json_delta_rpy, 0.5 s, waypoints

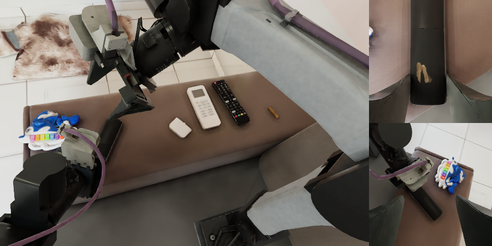R 273 26 257, -17 88 -45, 94 29 20, 71. L 234 94 19, 67 -42 -61, -53 -85 0, 46. Camera 55 1 586, 38 -26 -89, -29 -95 16

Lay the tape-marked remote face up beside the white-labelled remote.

{"right": {"position": {"x": -0.1, "y": -0.2, "z": 0.3}, "rotation": {"roll": 0.1, "pitch": 0.2, "yaw": 0.2}, "grip": 0.82}, "left": {"position": {"x": -10.7, "y": -3.6, "z": 49.9}, "rotation": {"roll": -12.0, "pitch": 13.4, "yaw": 5.4}, "grip": 0.00}}
